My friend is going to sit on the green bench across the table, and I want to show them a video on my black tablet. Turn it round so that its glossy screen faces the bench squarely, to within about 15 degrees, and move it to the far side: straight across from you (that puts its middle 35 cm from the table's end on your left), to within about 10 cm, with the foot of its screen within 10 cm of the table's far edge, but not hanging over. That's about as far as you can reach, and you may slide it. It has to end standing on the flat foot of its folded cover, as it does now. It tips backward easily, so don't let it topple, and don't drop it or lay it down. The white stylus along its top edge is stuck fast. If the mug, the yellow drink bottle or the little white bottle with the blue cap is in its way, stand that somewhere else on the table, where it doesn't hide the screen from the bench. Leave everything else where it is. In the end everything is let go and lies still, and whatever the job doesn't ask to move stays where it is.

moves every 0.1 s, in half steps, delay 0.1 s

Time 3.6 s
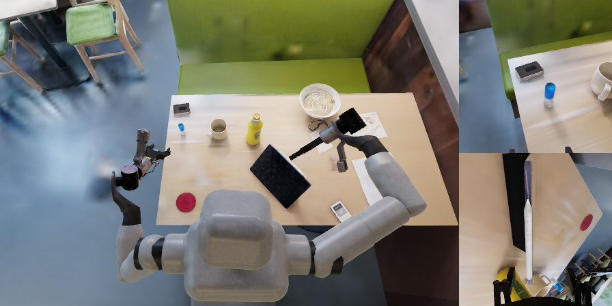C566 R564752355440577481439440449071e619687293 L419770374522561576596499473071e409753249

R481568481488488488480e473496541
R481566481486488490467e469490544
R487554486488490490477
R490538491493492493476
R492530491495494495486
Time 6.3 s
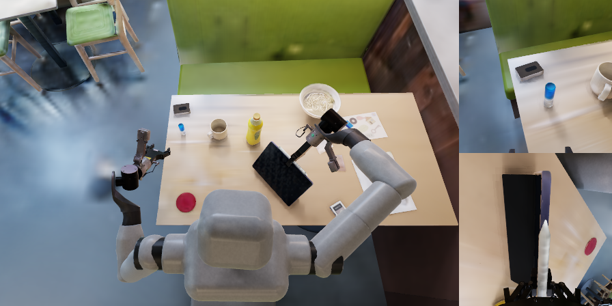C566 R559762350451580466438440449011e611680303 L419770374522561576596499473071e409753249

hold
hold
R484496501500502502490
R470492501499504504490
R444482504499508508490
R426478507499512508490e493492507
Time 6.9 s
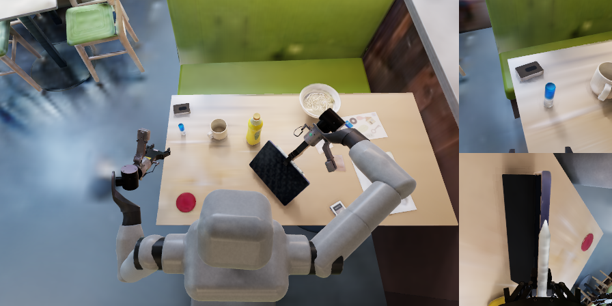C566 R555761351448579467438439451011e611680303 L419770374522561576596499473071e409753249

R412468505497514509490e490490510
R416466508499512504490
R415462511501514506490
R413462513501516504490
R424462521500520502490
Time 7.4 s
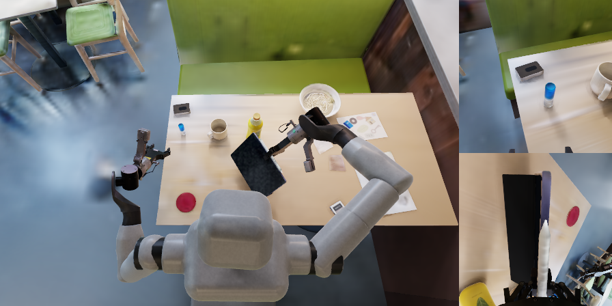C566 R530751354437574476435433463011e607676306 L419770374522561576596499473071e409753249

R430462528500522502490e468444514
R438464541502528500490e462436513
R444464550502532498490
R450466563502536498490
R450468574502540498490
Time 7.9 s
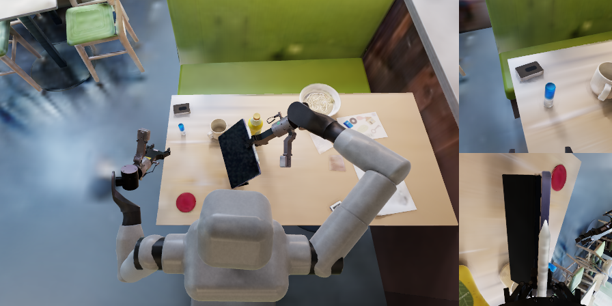C566 R514742364432572492430431481011e600666309 L419770374522561576596499473071e409753249

R454474587502546498490e472490515
R456476597499550496490e477506520
R456482599498554500490
R458486596498554500490
R468494597498554498490
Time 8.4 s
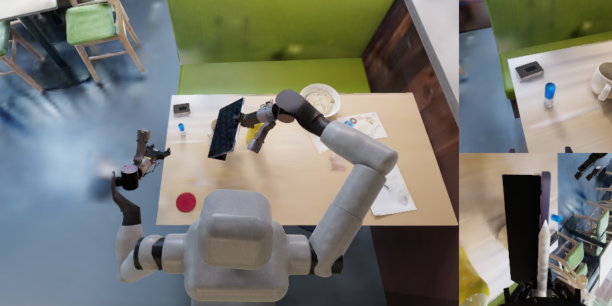C566 R501737390438574526429433521011e589663315 L419770374522561576596499473071e409753249

R470496598498554498490e453522532
R474498598500556500490e453534532
R474498598501556506490
R481502590503554506490
R487508589507556503490
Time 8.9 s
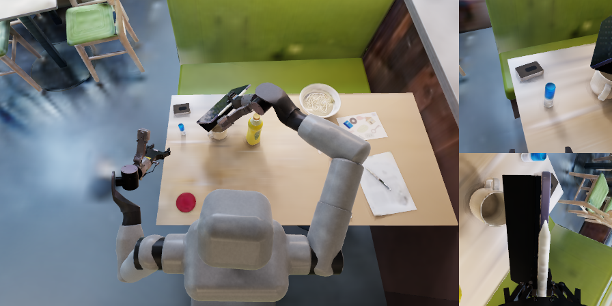C566 R496737416458573554451432554011e575669322 L419770374522561576596499473071e409753249

R492522572507556503490
R493534556505556503490e433556522
R499564531500556502490e434570519
R502584510496556503490
R501598492492544499490
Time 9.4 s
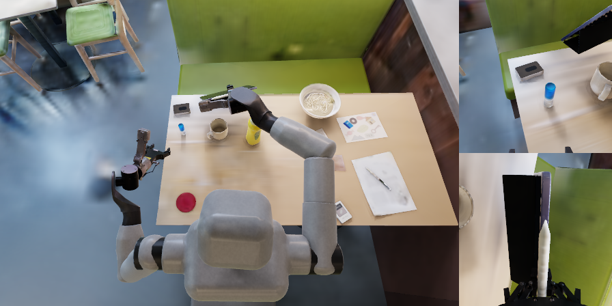C566 R497746428488571569484430569011e559679327 L419770374522561576596499473071e409753249

R500594490491534497490
R503574495495522497490
R502554500499512496490e471554495
R503536504e487542496
R502530502
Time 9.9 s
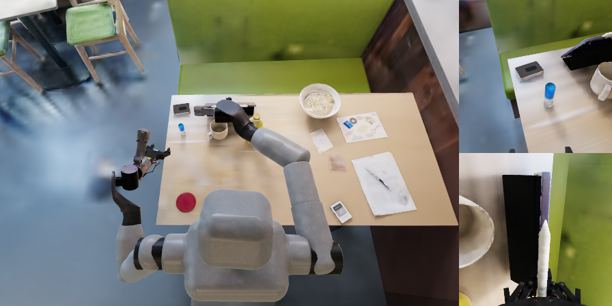C566 R497765426505574567499433575011e546693327 L419770374522561576596499473071e409753249

R500514502
R503500504
hold
hold
R503500504
R503500504
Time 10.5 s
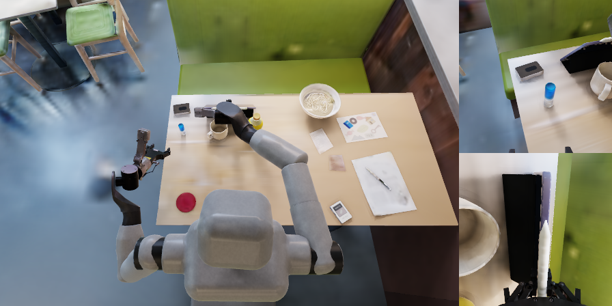C566 R497768426505575566500434575011e545696326 L419770374522561576596499473071e409753249

hold
hold
hold
R502500502500500500514
R502500500500500500514
R500500500500500500511
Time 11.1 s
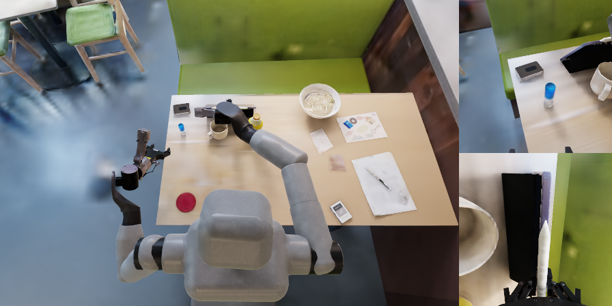C566 R497768427505574567499433574017e545696326 L419770374522561576596499473071e409753249

R499504496
R499504496
R499504496
hold
R500486488498500500540
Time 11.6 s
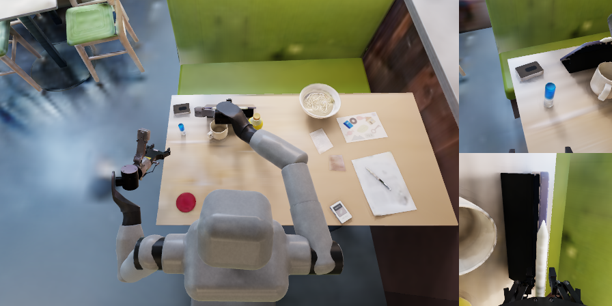C566 R497768427505574567499433574023e546696327 L419770374522561576596499473071e409753249

R498468476500500500540
R496436464502500502534
R494420450500498502516
R494428463500498502506
R494448475
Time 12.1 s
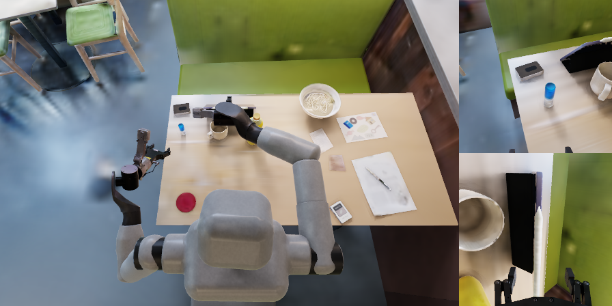C566 R497756418505575566500434575069e554688328 L419770374522561576596499473071e409753249

R496474487
R497490496
hold
hold
hold
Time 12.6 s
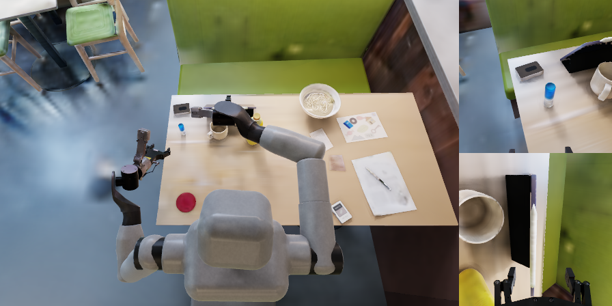C566 R496751416505575566500434575070e556685328 L419770374522561576596499473071e409753249

hold
hold
hold
hold
hold
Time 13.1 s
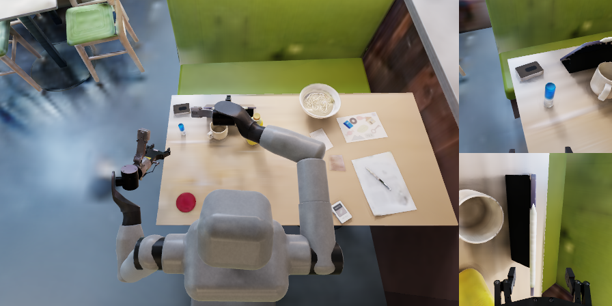C566 R496751416505575566500434575070e556685328 L419770374522561576596499473071e409753249

hold
hold
hold
hold
hold
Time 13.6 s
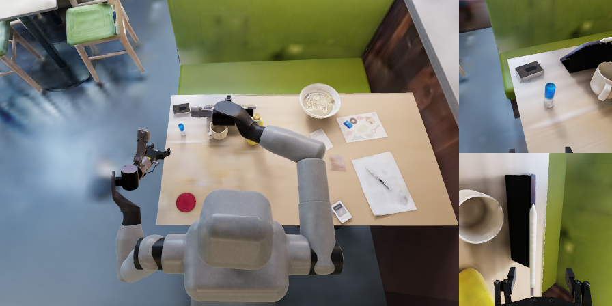C566 R496751416505575566500434575070e556685328 L419770374522561576596499473071e409753249

done
